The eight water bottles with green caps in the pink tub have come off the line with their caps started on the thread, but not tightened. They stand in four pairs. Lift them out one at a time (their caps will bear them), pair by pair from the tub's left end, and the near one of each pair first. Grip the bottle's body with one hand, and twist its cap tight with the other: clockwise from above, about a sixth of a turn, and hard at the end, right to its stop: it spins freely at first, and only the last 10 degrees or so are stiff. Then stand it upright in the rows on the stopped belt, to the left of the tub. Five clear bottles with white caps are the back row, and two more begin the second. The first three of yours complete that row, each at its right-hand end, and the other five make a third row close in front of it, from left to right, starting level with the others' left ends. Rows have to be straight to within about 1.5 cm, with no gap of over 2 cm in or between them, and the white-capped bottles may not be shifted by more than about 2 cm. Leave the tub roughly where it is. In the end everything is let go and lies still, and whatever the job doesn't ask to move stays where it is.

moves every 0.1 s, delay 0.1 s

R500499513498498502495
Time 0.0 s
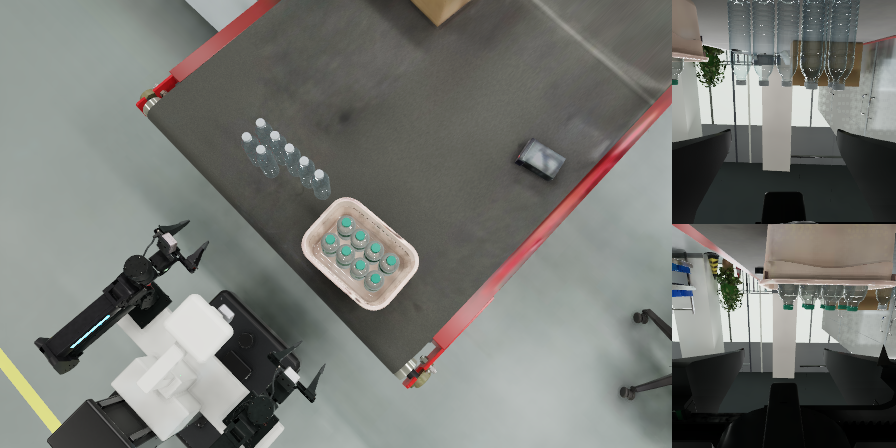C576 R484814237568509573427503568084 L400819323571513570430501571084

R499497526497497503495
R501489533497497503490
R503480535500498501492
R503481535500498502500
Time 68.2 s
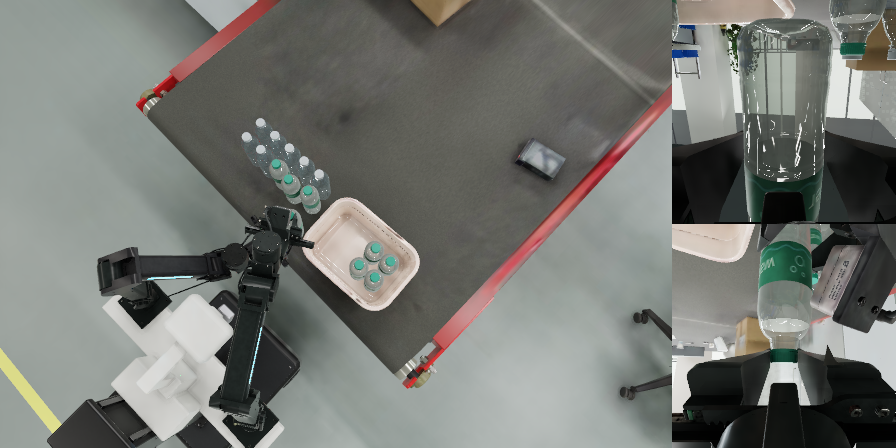C576 R470775324523556580404501527028 L472805326580507560440499580057

R505499500500521499490 L500500501500491500490
R506501499500519499490 L499502500500492501490
R506501499500516500490 L499501499501493501490
R507500499501515500490 L498501501501493502490
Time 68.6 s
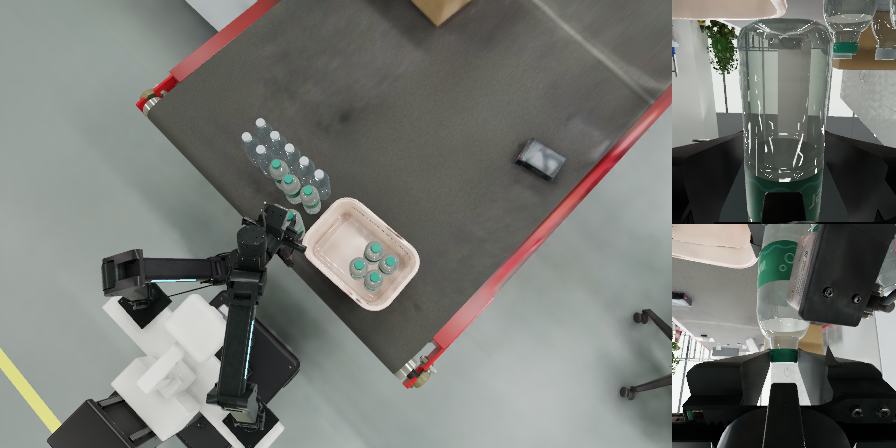C576 R470774324537556575410502543028 L472805326575507566433501575057

R505501499501511500517 L499501501501496502490
R504501498500507500517 L499502500501498502490
R503502499499504499514
R506512495495503499500 L500491501502499497490
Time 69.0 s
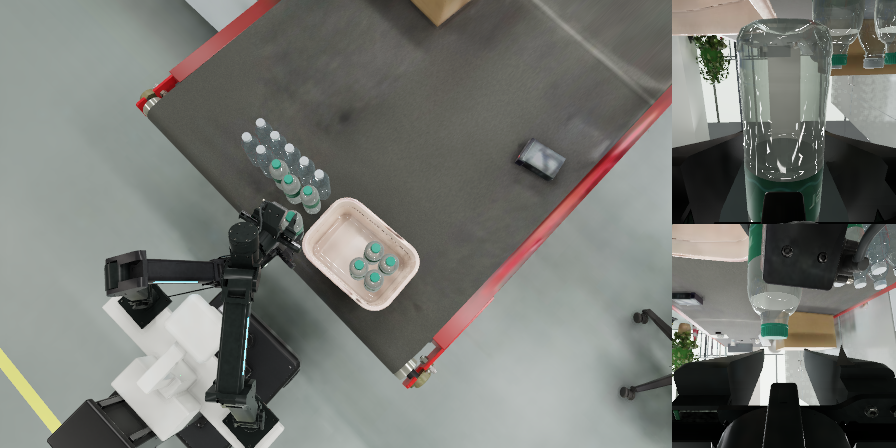C576 R469770325543551574414497552043 L471809326570511570430496571057

R506517495493503499500 L501483502502499494490
R505518495493503499500 L501485502501499494490
R505515495494503499500 L500490501501499496490
R498504490496502499500 L503499505500496498490
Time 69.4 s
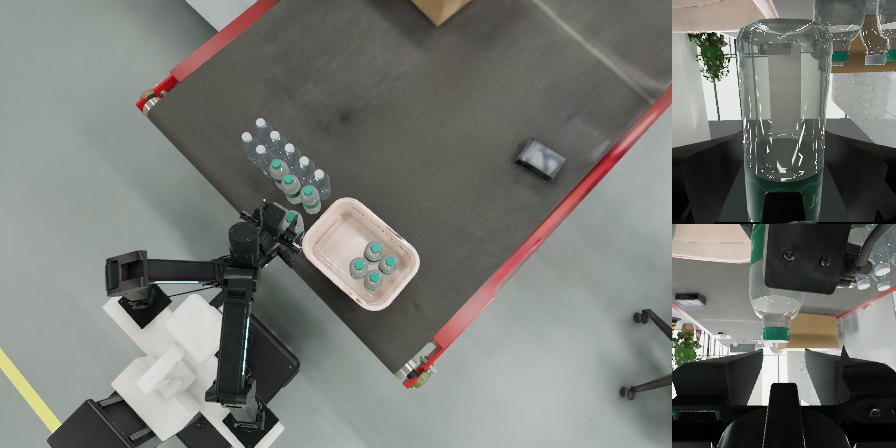C576 R470772325545553572415499553044 L472807326571509570430497571057

R492493484 L507506510500494499490
R502494481 L496512518500494500490
R516501482 L482514525500496501490
R520507487500499500500 L479510525500497500490
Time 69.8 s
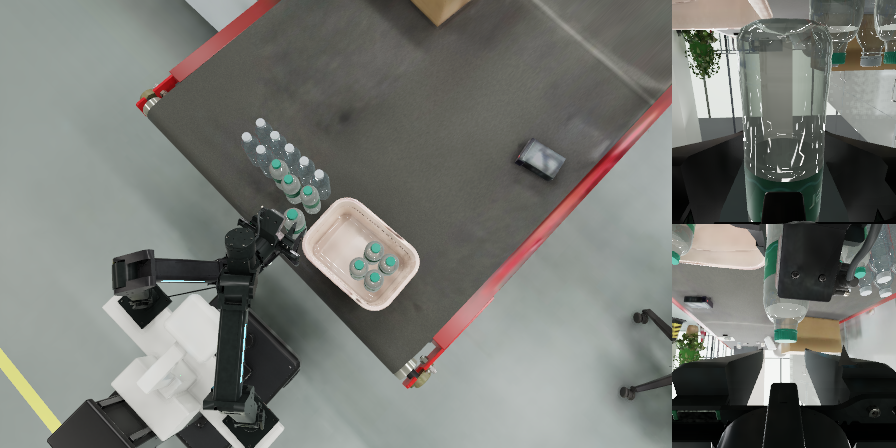C576 R469771320546554570416501554044 L473808328568507573427498568057

R519507489 L478507525500497500490
R519506489501496499500 L477506524500498499490
R523505487502497499500 L476509525500499499490
R515502492501497499500 L484507517
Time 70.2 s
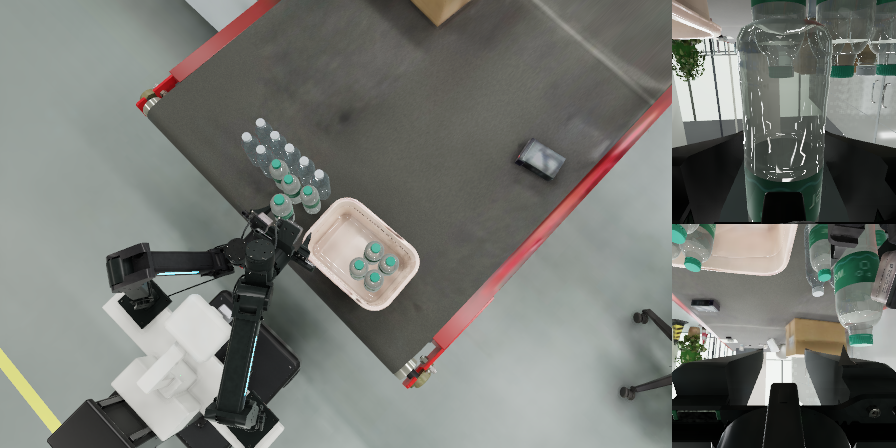C576 R479775313546555570416501554044 L462812340563508577422498563057

R513505493 L484506518500499500490
R515509490501497499500 L480506520500499499490
R521512487 L476509525500498500490
R514506492 L481507519
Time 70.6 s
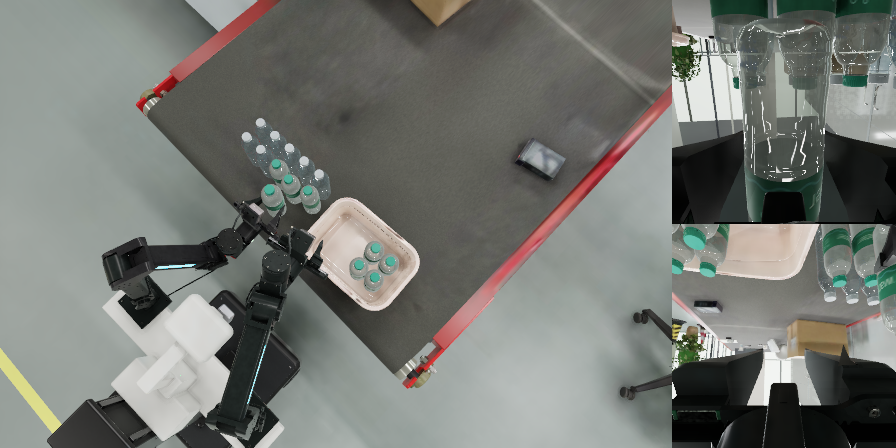C576 R485778310545555571415501553044 L456814346562508578422498562057

R512508494502497499500 L483508518500499499490
R513513492502497499500 L482511519500500499490
R518516490 L478514523500499499490
R511509494 L482512518
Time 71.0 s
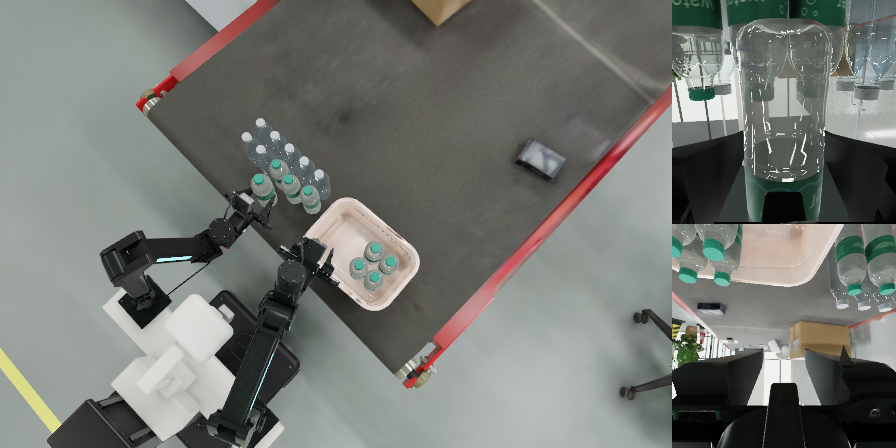C576 R492784306544554571415501552044 L448817355559507580420499560057

R510510495501497499500 L484514516500499500490
R511515494502497499500 L485517517500500500490
R514521492 L480522521
R509512496 L484516515500499500490
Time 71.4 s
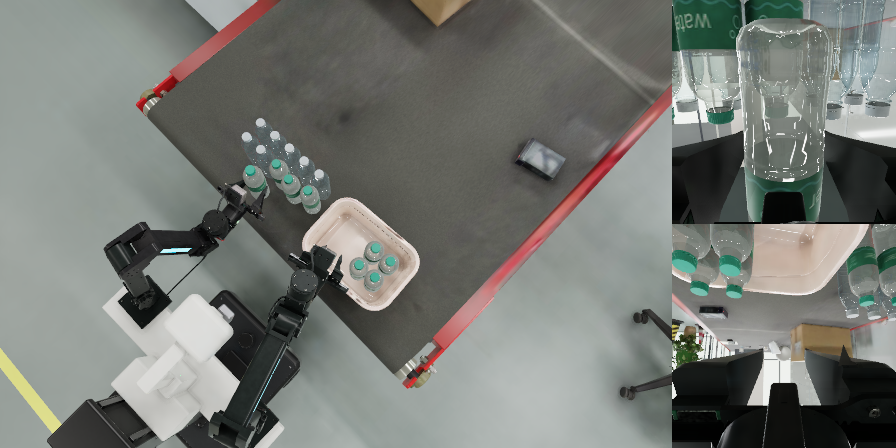C576 R498792302544554572414501552044 L440823364556508582418499557057

R508510497502497499500 L485517514500499499490
R511515495502497499500 L486520514501500499490
R514522492 L483527517500500500490
R509513496 L485519513
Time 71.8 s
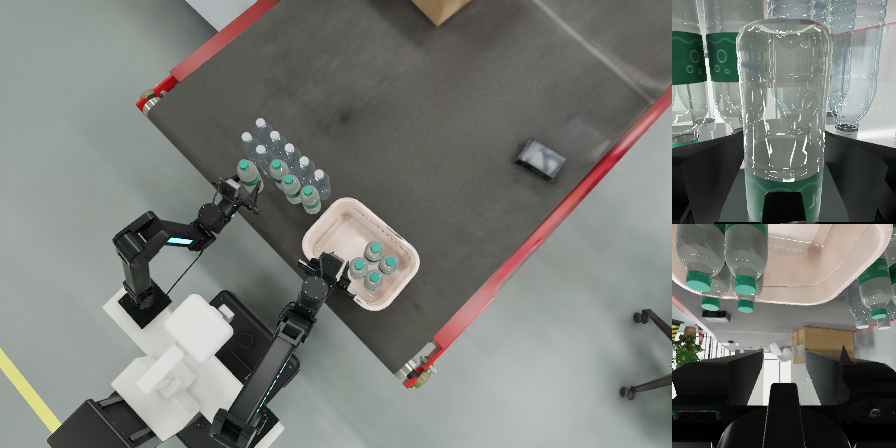C576 R502797299543553573414501551044 L435829369555508583417499555057

R508513497501497499500 L486517513500499499490
R510515495502497499500 L487518514501499499490
R511519494 L486522514
R509515496 L486520513
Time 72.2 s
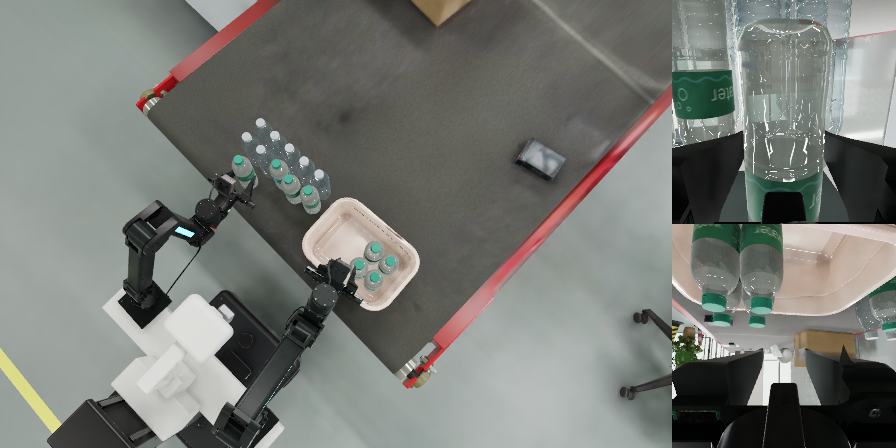C576 R508806296543553573414501550044 L428839377552509585415499552057

R504506499 L492509507
R503504499 L495506504501500499490
R503505499 L496508503
R504507498 L494511504
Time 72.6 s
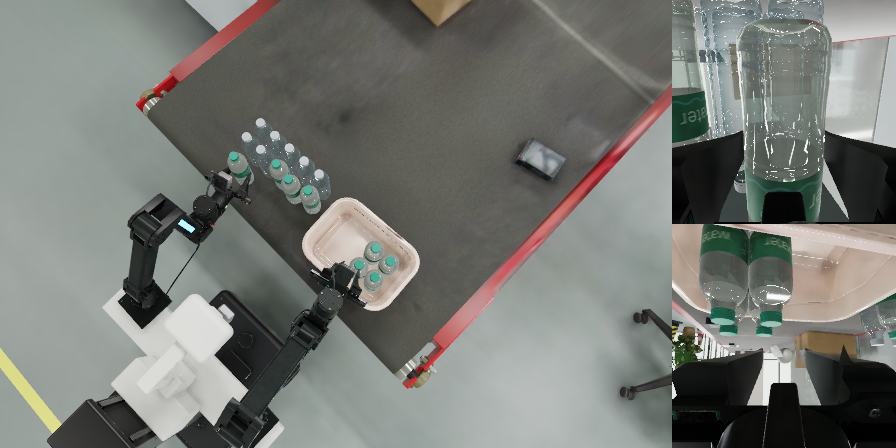C576 R510809295543553573413501550044 L424843381550508586414499550057

R503507499 L493510504
R502505500 L493507504
R502504500 L495506503
R502504499500498499500 L496507502500500500490
